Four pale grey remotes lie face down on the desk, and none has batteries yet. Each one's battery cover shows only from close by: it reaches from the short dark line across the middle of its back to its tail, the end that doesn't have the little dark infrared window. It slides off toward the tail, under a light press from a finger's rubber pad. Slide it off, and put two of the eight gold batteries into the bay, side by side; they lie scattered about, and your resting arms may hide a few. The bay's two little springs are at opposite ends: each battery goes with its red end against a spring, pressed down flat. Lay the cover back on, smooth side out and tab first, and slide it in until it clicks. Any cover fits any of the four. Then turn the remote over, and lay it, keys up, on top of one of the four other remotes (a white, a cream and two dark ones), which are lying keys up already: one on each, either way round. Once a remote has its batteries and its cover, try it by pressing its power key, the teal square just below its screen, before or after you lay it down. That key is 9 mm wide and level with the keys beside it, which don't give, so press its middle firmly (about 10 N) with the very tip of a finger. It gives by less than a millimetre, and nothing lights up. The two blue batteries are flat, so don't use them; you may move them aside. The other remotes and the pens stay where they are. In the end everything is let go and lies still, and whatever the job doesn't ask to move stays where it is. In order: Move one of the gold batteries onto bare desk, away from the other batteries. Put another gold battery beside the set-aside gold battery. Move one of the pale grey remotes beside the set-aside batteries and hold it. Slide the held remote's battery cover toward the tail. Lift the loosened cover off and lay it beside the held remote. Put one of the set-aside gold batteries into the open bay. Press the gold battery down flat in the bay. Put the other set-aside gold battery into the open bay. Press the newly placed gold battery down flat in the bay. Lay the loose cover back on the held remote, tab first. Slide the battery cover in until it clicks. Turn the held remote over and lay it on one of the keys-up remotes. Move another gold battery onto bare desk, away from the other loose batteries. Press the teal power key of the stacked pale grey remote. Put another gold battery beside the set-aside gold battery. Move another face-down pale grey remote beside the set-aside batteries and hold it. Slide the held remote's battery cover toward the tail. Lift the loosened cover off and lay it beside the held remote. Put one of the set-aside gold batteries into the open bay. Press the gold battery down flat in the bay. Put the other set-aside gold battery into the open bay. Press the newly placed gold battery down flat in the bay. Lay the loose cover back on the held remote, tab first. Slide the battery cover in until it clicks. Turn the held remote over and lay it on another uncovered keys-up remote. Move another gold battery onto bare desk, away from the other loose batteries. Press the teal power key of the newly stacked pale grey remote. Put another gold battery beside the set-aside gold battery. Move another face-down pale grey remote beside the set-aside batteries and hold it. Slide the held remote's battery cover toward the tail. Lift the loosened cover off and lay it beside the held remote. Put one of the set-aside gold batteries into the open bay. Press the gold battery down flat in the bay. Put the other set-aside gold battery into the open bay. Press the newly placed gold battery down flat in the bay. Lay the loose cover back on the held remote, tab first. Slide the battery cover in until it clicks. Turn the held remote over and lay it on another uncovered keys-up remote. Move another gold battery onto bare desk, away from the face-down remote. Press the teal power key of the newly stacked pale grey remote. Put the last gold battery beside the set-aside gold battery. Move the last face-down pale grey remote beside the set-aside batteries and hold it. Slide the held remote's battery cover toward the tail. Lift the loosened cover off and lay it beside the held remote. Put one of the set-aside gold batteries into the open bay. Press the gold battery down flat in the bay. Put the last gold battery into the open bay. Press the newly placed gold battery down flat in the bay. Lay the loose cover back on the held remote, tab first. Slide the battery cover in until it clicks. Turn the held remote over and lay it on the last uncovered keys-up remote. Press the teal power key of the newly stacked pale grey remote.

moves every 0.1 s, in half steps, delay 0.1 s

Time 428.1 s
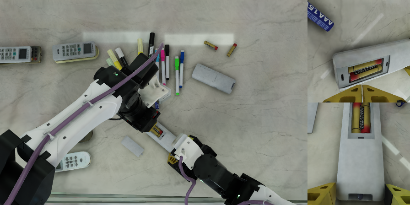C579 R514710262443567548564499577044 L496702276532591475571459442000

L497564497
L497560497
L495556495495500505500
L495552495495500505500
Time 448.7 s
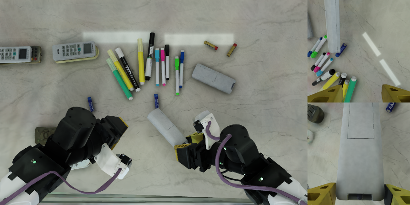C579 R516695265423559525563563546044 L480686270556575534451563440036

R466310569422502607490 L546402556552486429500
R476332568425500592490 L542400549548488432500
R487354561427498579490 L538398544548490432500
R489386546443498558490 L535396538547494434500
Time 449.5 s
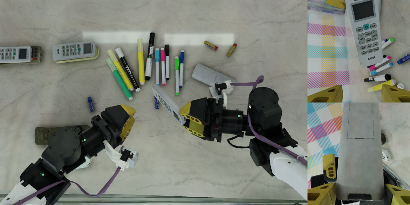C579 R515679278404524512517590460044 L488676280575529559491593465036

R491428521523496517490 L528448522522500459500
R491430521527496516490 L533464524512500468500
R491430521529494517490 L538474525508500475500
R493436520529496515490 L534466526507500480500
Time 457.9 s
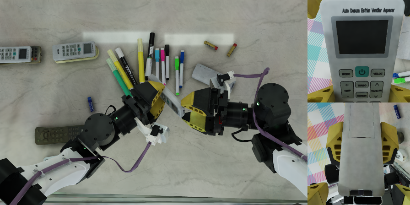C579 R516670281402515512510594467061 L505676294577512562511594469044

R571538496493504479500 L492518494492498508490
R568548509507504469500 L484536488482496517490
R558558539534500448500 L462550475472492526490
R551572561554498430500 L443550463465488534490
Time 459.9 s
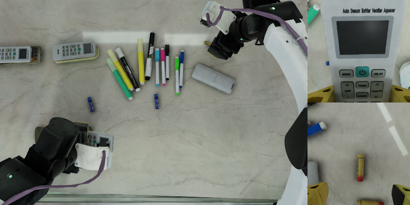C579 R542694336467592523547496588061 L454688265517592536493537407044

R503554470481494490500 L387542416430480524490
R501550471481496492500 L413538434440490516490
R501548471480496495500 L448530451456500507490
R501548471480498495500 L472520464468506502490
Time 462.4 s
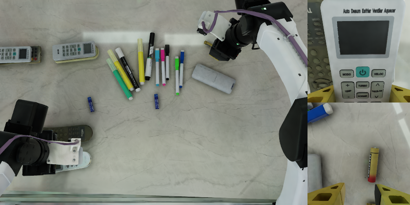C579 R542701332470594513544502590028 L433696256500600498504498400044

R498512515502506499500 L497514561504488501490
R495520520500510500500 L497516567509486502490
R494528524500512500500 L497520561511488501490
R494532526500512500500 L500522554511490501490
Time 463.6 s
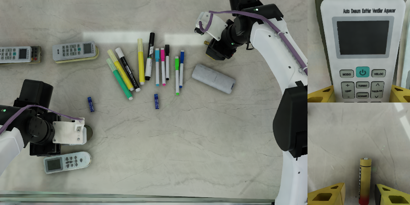C579 R541710335470595513547503588028 L433703267499600496508496400044

R496506509 L495512514504494501490
R496508509 L497512513506494500490
R496508509 L497510513506494500490
R496506509 L498510509504494501490
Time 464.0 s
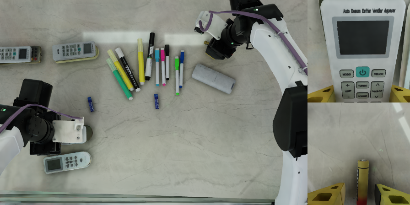C579 R541710336470594513548503588028 L433703268500600497509497400044

R496504507 L499510502
R497500505 L497508497
L497506495
L497504495
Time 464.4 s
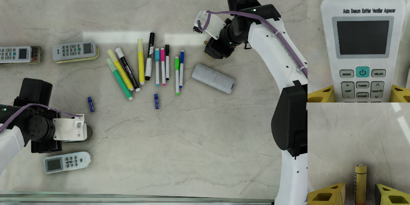C579 R541711337471595514549502587028 L433704269500600499511499401044

L499502496
L499502496
L497502497
L499502496
L499502496
L497502497
L497502497
L499502496
R502500499500500500479 L499502496499500502531
R502500499500500500479 L499502496499500502531
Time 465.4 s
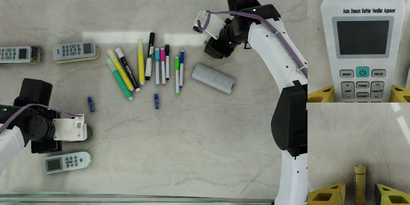C579 R541711337471595515549502587022 L433704269500600499512499401049

R502500499500500500491 L499500498498502501520
L501496504
L501496504
L501494504
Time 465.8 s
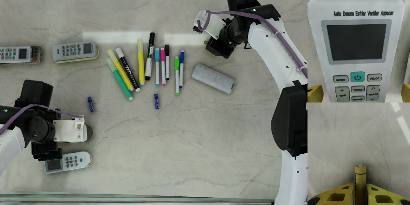C579 R541711337471595515549502587009 L432705268500600498512498401074

R502476491 L501494504
R504450483498500499500 L501494504
R500444459493504498500 L502468506504502499500
R494438437491508496500 L502444508506502500500
R469420429503520497500 L501432504505502503500
R448404429515530500500 L498432492502500506500
R429410411520542499500 L503454487494500518500
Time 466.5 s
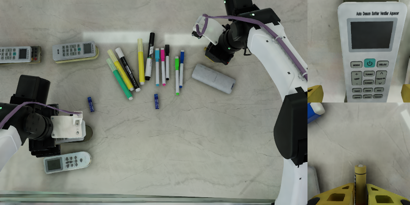C579 R539707328474596511553504585009 L433699271499600501512501401074

R421420403523552500500 L511472487489500530500
R423444379516560500500 L519494478484498535500
R427460370512566499500 L519512470480494536500
R427468370513572501500 L511516480490490525500
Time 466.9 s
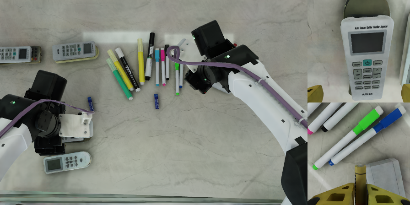C579 R527700310480596519565499576010 L436695271490600499508500400074

R426472375514574505500 L508510500502490514500
R437478368513576501500 L501498510508490508500
R449486358509576496500 L499496511507492504500
R445494359509578494500 L498498509505494503500
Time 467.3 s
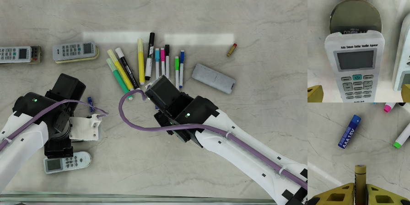C579 R509699282489596525583495555010 L438698269481598495510496401074

R442500362506578492500 L500498508505496503500
R438506372507578494500 L500498508504496501500
R433512379507576496500 L500498508
R450516403508568498500 L500498508
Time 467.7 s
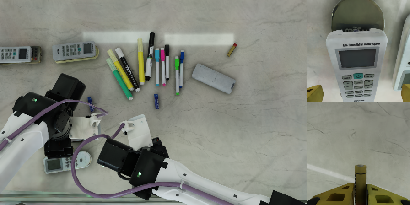C579 R492701258497596528595494531010 L438698269480598495511497401074

R461514428510560499500 L502498508
R476510473511546503500 L502498508
R484506502512532505500 L502498506
R496508517511520503500
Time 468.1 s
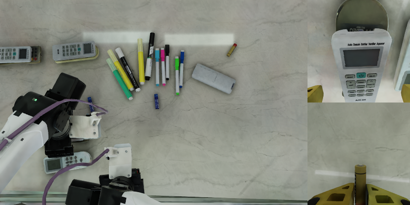C579 R481705244500596529599497510010 L438698270480598496512498401074

R494510518511512501500
R492514519508508500500
R490518517508506500500
R490514519508504500500
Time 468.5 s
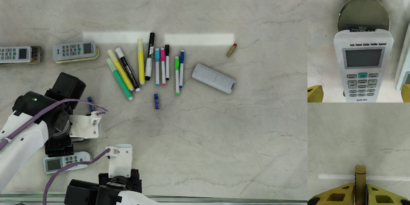C579 R479708244501595530600498503010 L438698270480598496512499401074

R492510517508504500500
R496502516508504500500
R498500515508504500500
R504500514508504498500
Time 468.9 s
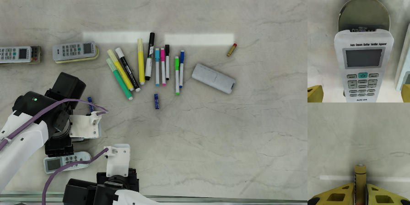C579 R477711245500595531600499502010 L438698270480598496512499401074

R505500513508502498500
R505500513505502497500
R507500513505502497500
R509500512505502497500
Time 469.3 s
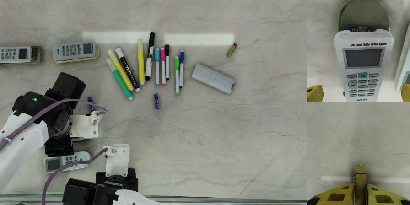C579 R477711245499595531600500502010 L438698270480598496512499401074

R509500510505502495500
R508498508505502497500
R508498506
R507498504
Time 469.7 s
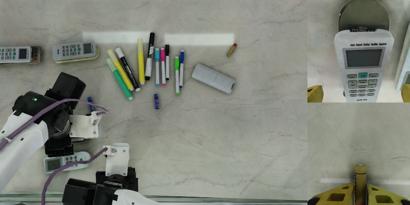C579 R477711246500594533600499502010 L438698270480598496512499401074

R507500502
R506500500
R506500500
R506500500
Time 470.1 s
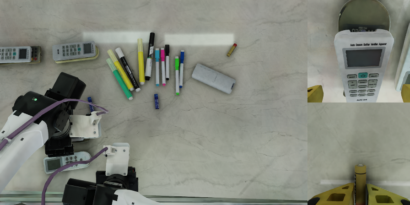C579 R477711246500594534600499501010 L438698270480598496512499401074

R506500500
R504500499
hold
hold
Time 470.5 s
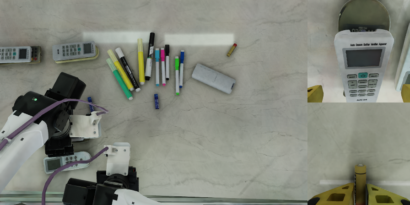C579 R477711247501594534600498501010 L438698270480598496512499401074

hold
hold
R500500500498500501518 L500500500500500500460
R500500500498500501518 L500500500500500500460
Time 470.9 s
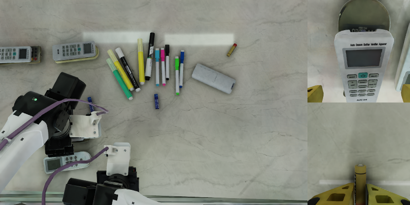C579 R478711247501594534600498501013 L438698270480598496512499401064

R510476497499500498511 L500500500500500500460
R517454495499500496500 L500500500500500500466
R541446506496502493500 L500500500500500500476
R554440517497504495500
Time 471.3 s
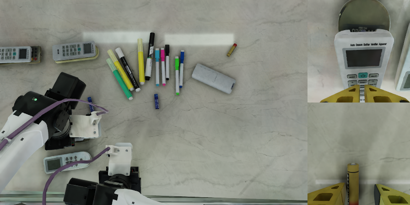C579 R480710246506594533600494501027 L438698270480598496512499401002

R572430547494510502500 L500508500
R590430570492514502500 L500514500500502500500
R599440594492516508500 L500514500
R594450608493516514500 L497512497
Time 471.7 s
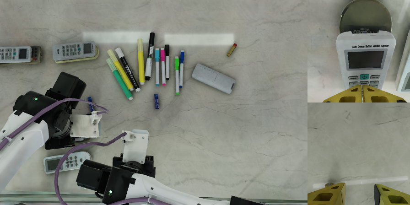C579 R492703256510594531599492491027 L439698271480598497512499401000

R598460609491512515500 L496510493
R592464608492510517500 L496510491
R583456619495508520500 L497510490
R572448628500508523500 L495510489
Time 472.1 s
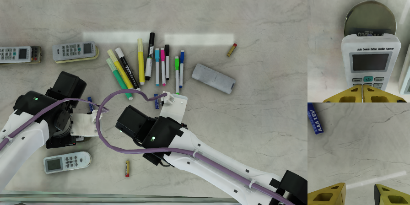C579 R512699276514596525596492475027 L439699271480598498512500401000

R585468619494508516500 L495510489
R592484608486508510500 L496508491
R596492607486506508500 L498504494
R599504604483506506500
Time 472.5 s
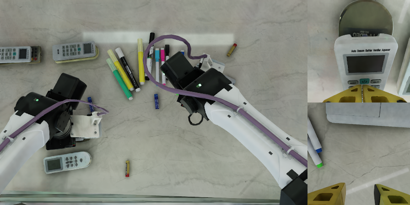C579 R531696296514597520592494461027 L438700270480598497512499401000

R597510605484506508500
R594508606487506512500
R575510596491504513500
R557512584493500512500
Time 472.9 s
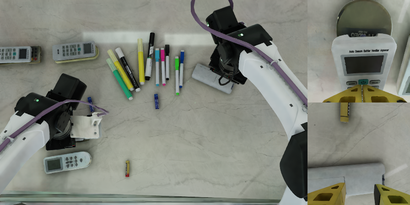C579 R551698315515598511586493450027 L438700270480598496511499401000

R527516555494496510500
R505518536496492509500
R486512526503490510500
R476506533509490512500
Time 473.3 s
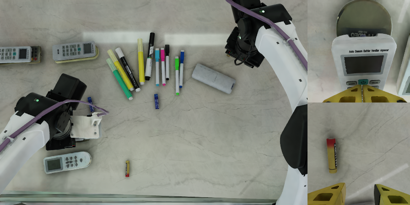C579 R560701324514599508584492447027 L438700270480598496511499401000

R474498534511490512500
R476496533511492510500
R476494529511492510500
R478496526509492510500
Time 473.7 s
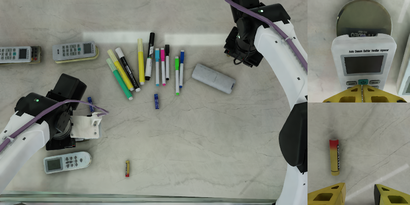C579 R559702325513599509585493447027 L438700270480598496511499401000

R477496524509492510500
R477496524508492508500
R481496522508494508500
R487498514505496505500
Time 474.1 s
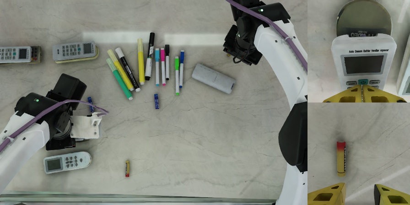C579 R558702327511599511586496449027 L438700270480598496511499401000

R494500508
R497500503
hold
hold
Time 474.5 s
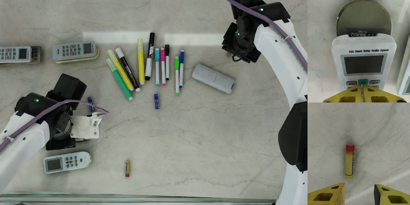C579 R557702329509599513586499450027 L438700270480598496511499401000

hold
R499506502500502500500
R496512507500506500500 L500502500
R493528514500508500500 L500508500
R490540519500510500500 L500512500
R490544517500510500500 L501518502
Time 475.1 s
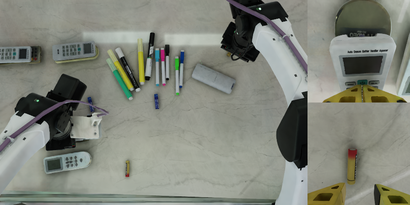C579 R557704330509599512586499449027 L438700270480598496511498401000

R491540515502508499500 L501524502
R493524512502508499500 L501528502
R492512510504506499500 L502532501
R493504506504506499500 L500530500
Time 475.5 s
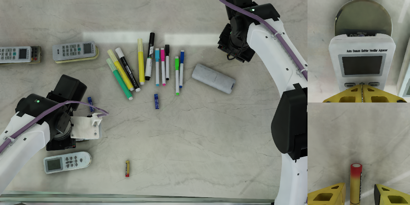C579 R556710332509599511585498448027 L438701270480598497511499401000

R494502502 L501530498
R496502499 L501530498
R497502497 L501530498
R499502496 L501530498
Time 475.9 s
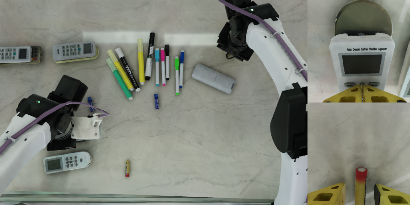C579 R556711333509599513585499447027 L438701270479598497511499401000

R498502494 L501530498
R498502494 L501528498
R500502494 L501530498
R503502495 L501530498
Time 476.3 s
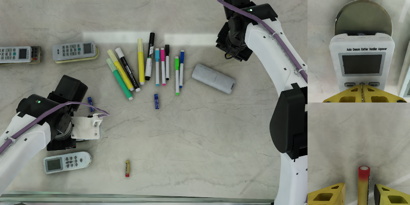C579 R555711333509599513584500446027 L438701270479598497511499401000

R507502494 L501530498
R507502494 L501530498
R505502497 L501528498
R503500497 L501530498
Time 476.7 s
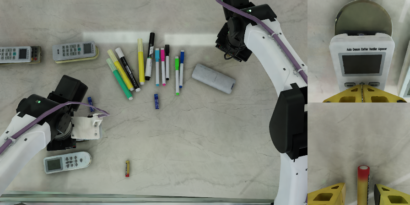C579 R555711333509599513584499446027 L438701270479598497511499401000

R503500497 L501530498
R503500497498500501480 L497518490494500502500
R503500497498500501480 L495508483490500503500
R505476488498500499491 L495482481490500503500
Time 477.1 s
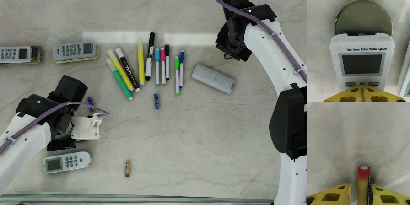C579 R555711333509599513584499446013 L438701270479598497511499401000

R507450480 L495454481490500503500
R501442454491496498500 L497438490494500502500
R492434430487494497500 L502426501500500500500
R463418414498486501500 L503438505
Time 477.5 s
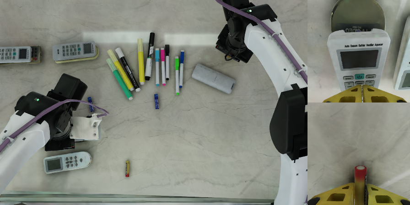C579 R556710330511599510584496446009 L438697269478598495511497401000

R435408409507480502500 L500454500502498499500
R414414390511476503500 L498470494
R402426385514474505500 L498474494
R403448372510476506500 L499474498
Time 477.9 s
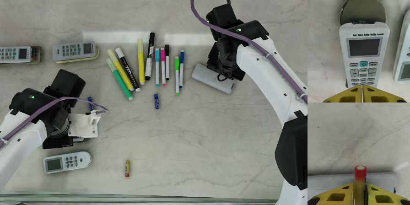C579 R548702315511599508589494454009 L438694270479598496511498401000

R403462374510476506500 L500476500
R406472376510478508500 L500476500
R404476376510478508500 L500480500
R404480376510480508500 L499486498
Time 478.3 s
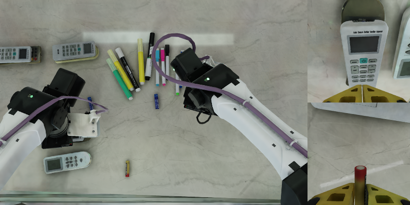C579 R530699288510599510596494473009 L438692270479598496511498401000

R402484377508480508500 L499494496
R406502376505482505500
R409518373502482501500
R401510383506484507500
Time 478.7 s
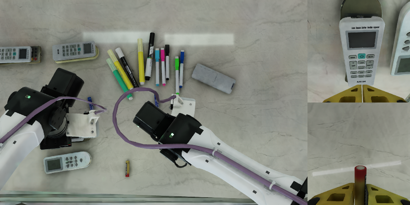C579 R514700265508599513599494490009 L438691270479598496511498401000

R392502394507486511500
R409508420504492509500
R422508446504496507500
R447508479502502508500
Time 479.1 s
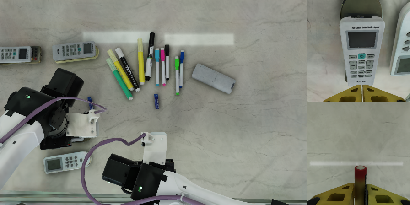C579 R499703246504599515600495502010 L438691270479598496512498401000

R465506499502504506500
R471508509503504505500
R470510510503502505500
R468512510502502506500
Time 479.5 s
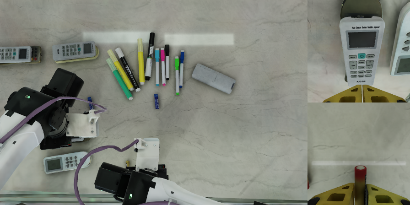C579 R496707245504599515600495501010 L438691270479598496512498401000

R465514509502500506500
R467510509502500506500
R471506508502500506500
R473500507502500506500
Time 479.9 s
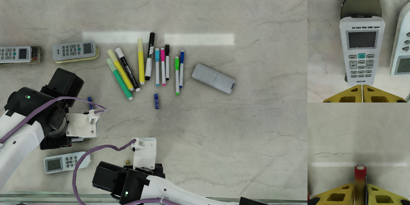C579 R494711245505599516600495501010 L438691270479598496512498401000

R475496507502500506500
R477496506502500506500
R481496505
R481496505
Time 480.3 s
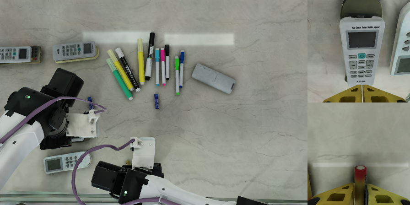C579 R493711245504599516600496501010 L438691270479598496512498401000

R481496505
R481496505
R485496504
R490496503
R496498501
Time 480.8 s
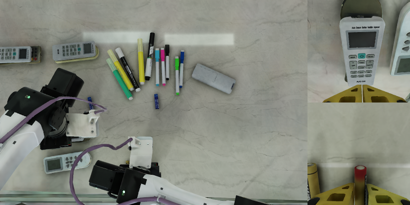C579 R491711246502599516600498501010 L438691270479598496512498401000

hold
hold
hold
R502498499500500500540
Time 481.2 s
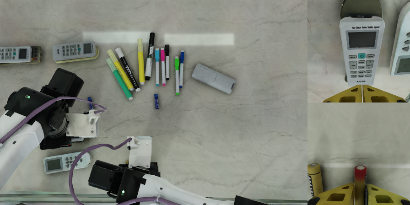C579 R491711246502599517600498501010 L438691270479598496512498401000

R502498499500500500540
R502500499500500500539
R502498499500500500518
R502498499500500500509
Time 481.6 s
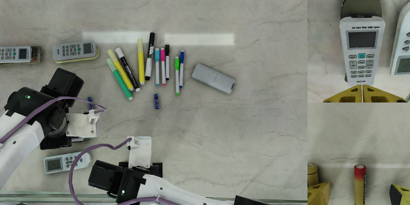C579 R491711246501599517600498501061 L438691270479598496512498401000

hold
hold
hold
R510478497
